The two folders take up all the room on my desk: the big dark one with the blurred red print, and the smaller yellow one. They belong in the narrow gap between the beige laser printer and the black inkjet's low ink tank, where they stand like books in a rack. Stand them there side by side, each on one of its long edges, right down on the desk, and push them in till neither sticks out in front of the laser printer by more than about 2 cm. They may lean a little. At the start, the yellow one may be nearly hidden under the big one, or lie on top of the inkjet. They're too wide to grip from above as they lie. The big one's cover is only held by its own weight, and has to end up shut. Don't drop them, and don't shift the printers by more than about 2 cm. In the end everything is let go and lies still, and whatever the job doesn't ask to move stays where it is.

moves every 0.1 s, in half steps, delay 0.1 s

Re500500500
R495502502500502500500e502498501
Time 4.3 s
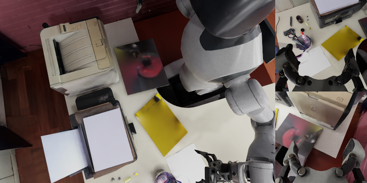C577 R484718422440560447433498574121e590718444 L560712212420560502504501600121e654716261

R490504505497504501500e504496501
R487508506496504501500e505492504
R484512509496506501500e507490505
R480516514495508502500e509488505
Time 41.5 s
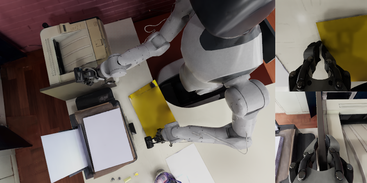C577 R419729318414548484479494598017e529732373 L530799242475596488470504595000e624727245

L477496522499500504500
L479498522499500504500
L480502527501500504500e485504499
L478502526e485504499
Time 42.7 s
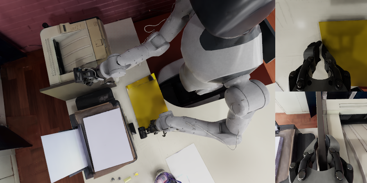C577 R418729318414548484479495598017e528732373 L518798255467593486470504595000e616732250

L483502528
L483500528
L483500528
L483502528
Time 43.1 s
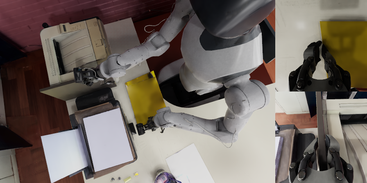C577 R418729318414548484479495598017e528732373 L515798260466593485470504595000e613733252

L483502528
L485502529
L485500529e480502501
L487502529e480502501
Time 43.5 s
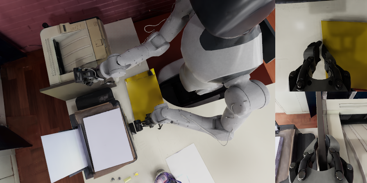C577 R418729318414548484479495598017e528732373 L511798265466593485469504595000e609735254

L487502529
L487502529
L487500529
L487500529
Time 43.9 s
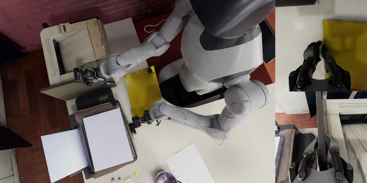C577 R418729318414548484479495598017e528732373 L509799270466593485470504595000e606735256

L493500519
L493502519
L492502523
L490502533
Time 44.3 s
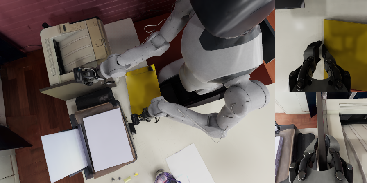C577 R418729318414548484479495598017e528732373 L507799274466593485469504595000e603736258

L490500533
L491500531
L491500531
L491502531
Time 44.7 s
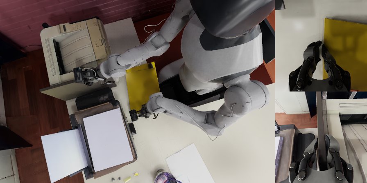C577 R418729318414548484479495598017e528732373 L505798281466593485469504595000e600737261

L493502531
L493502531e495508532
L493502531e496508535
L495502532
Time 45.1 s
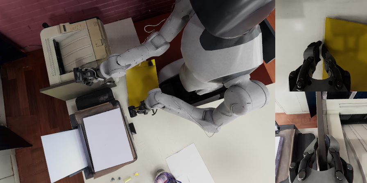C577 R418729318414548484479495598017e528732373 L503798286466593485470504595000e598738265

L499502519
R500500500501500498519 L499502521
R500500500501500498519 L497502526
R499500502500500500516 L495502532e497506533
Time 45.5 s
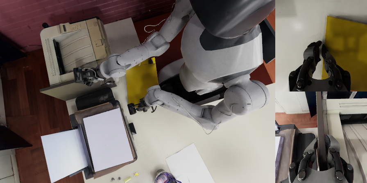C577 R419729317414548484479495598025e528732373 L502799290466593485469504595000e597739269

R499502504 L501490515500502500514e506504525
R499502504 L511482500503500499507
R499502504 L512474491500498500505
L510474489
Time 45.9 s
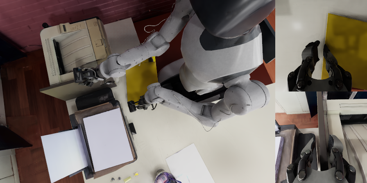C577 R418729317414548484479495598035e528732373 L503796292466593486470504595007e597739272

R503496503 L511476487500500500517
R506492502 L512478483502502501517e520502499
R508486503 L511478481500502500512e521502501
R508486501 L513478481
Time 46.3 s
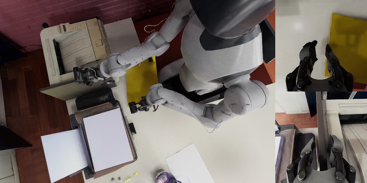C577 R419728318414549484479495598035e528732373 L505792290466593486471504596021e600739270

R508484501 L511478481
R508484501 L512478479
R506484500 L512478479501500503500
R507486498 L511480483
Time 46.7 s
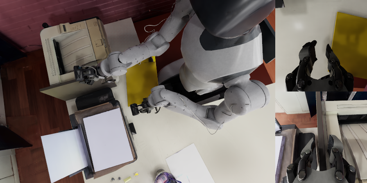C577 R420726319414549484479495598035e528732373 L507787286466593486471504596022e602739267

R525454507501498504540 L527464456499504502519
R546420515499496508540 L542444430502506501519
R562414523494492521540 L547430411501504503531
R569430527491490531540 L547430411499504504521
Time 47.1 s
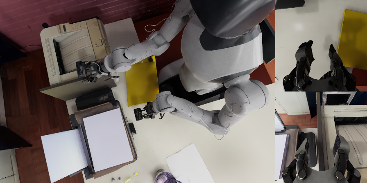C577 R427715321412545482477495597072e530733375 L513779277465593489474502597043e609736259

R581444529490486533540 L544428408497506503531
R590442527489484530528 L546428410499506504521
R597440525490484528512e574532553 L546428410499506504531
R599440521490484526500e573526550 L547430411499506504521e565416426
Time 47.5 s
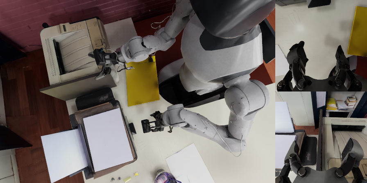C577 R445700327407520469468496595119e542741387 L524763258463592492480501598084e620723239

R579454516491488520500 L537444426499504504513e554414433
R560466511493490514500 L531456439
R532484505498494506500 L517478470
R513494500 L505492487e508484490
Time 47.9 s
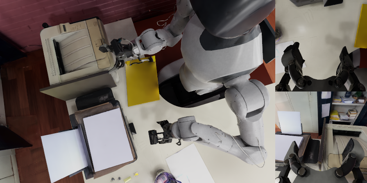C577 R456692330407509463463497593119e550744394 L530755248461592492482500598097e628712230

Le501490492
hold
hold
hold
